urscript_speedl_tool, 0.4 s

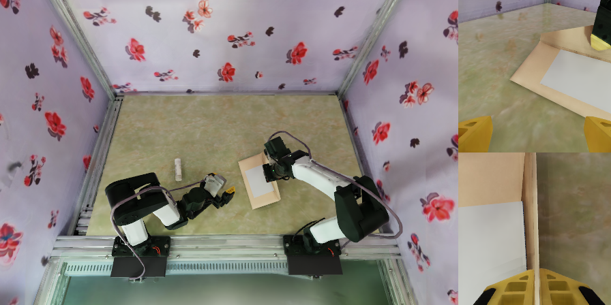R 174 896 442, -9 94 32, 97 0 24, 1. L -11 882 393, 65 27 71, 73 0 -68, 66. Camera 960, 0 86 51, 100 0 0

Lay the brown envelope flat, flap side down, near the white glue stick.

speedl(in_tool([0.043, -0.018, -0.071, -0.01, -0.01, 0.05]), a=5) # right
rq_move(255) # right
speedl(in_tool([0.000, 0.000, 0.000, 0.00, 0.00, 0.00]), a=5) # left
rq_move(75) # left
